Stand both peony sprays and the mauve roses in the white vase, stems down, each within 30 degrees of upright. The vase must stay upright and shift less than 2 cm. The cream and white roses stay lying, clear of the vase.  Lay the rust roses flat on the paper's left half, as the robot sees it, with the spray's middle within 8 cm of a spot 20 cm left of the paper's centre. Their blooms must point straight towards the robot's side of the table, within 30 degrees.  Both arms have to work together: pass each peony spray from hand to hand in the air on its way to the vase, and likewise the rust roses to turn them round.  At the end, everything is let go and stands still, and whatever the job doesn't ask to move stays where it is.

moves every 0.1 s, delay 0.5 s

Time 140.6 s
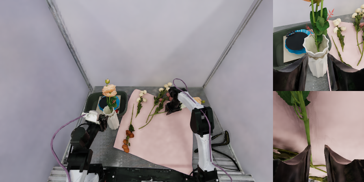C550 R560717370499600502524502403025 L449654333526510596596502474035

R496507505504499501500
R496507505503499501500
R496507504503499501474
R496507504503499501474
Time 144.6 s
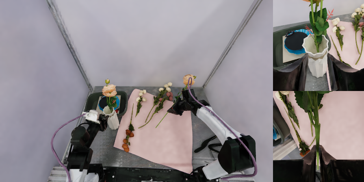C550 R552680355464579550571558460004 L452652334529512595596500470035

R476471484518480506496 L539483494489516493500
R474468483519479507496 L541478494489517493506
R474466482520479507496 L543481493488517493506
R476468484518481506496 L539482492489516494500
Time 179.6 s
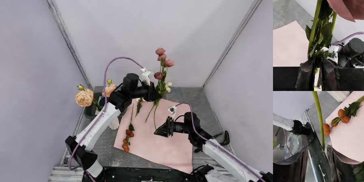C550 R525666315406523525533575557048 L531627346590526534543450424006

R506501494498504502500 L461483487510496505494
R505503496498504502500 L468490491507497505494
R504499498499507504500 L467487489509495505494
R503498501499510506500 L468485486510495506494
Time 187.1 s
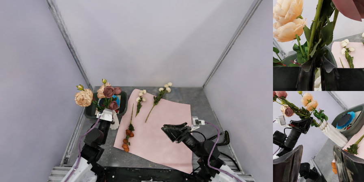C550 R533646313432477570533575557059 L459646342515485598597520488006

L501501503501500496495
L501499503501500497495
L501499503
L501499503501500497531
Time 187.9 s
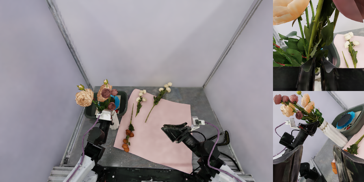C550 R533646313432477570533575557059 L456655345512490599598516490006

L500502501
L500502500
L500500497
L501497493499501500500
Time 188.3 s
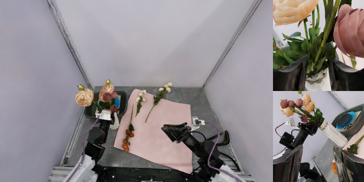C550 R533646313432477570533575557059 L456654345511488599599514490036

L500493484498501501500
L500489475496502501500
L498487466495502501500
L498485461494502502500
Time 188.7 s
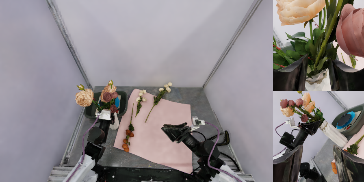C550 R533646313432477570533575557059 L456654345512488599599513490036

L495490460493502502500
L492498464491501503500
L491505470491500504500
L494510481490499504500
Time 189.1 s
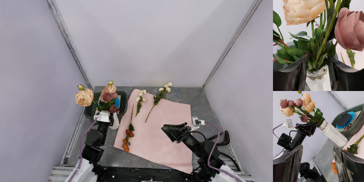C550 R533646313432477570533575557059 L455651340513487598598513488036

L495509483492500504500
L494504484494500503500
L493499483496500502500
L494495484
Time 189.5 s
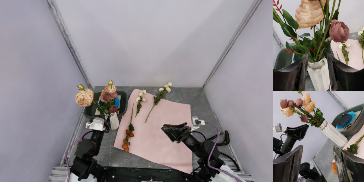C550 R533646313432477570533575557059 L453645328515487598598512486036

L495496486
L496497488
L495497488
L494496487
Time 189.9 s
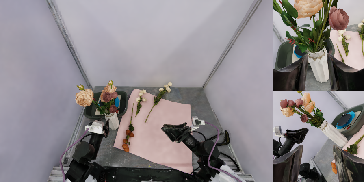C550 R533646313432477570533575557059 L452648324516493598598514485036

L494495487
L494494490
L496494493
L496494495
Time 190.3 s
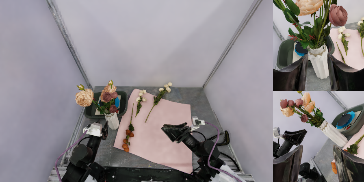C550 R533646313432477570533575557059 L451648322517495598598514484036

L497494495
L497493495
L498494496
L498497497
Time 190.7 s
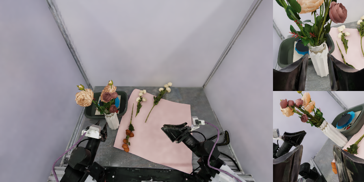C550 R533646313432477570533575557059 L451648320517495598598514484036

L499500498
hold
hold
hold
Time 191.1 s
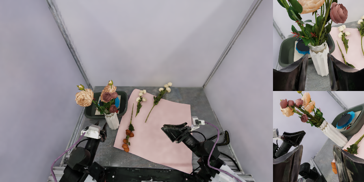C550 R533646313432477570533575557059 L450647319517495598598514484036

hold
hold
hold
hold
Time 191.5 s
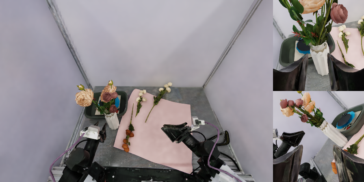C550 R533646313432477570533575557059 L450647318516495599598514484036

hold
hold
hold
hold
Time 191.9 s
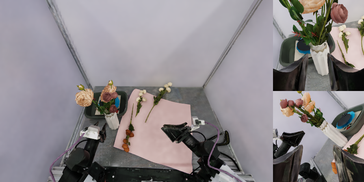C550 R533646313432477570533575557059 L450647318516495599598514485036

hold
hold
hold
hold
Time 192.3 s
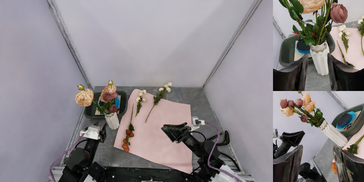C550 R533646313432477570533575557059 L450647318516495599598514484036

done
